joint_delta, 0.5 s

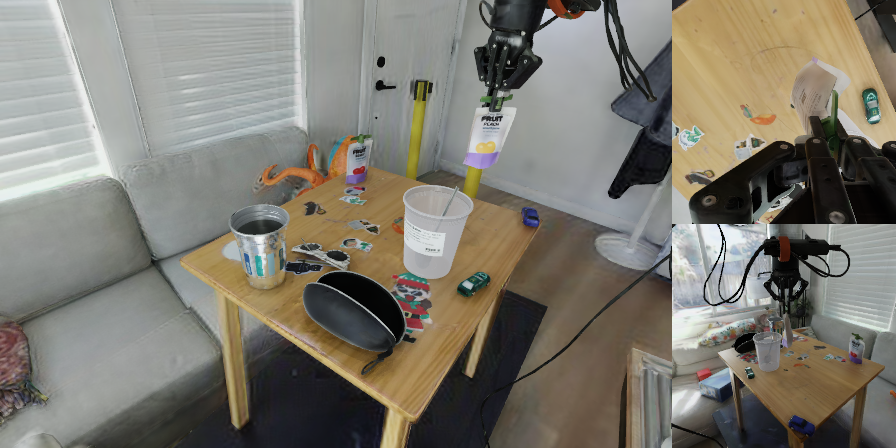R joints 11 -11 -22 -99 -3 89 -64, 484 -118 276, 3 1 -100, -81 58 -1, 10. Camera 338 592 441, 47 -71 -53, -83 -56 1

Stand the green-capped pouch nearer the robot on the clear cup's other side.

R481545479412504618455490
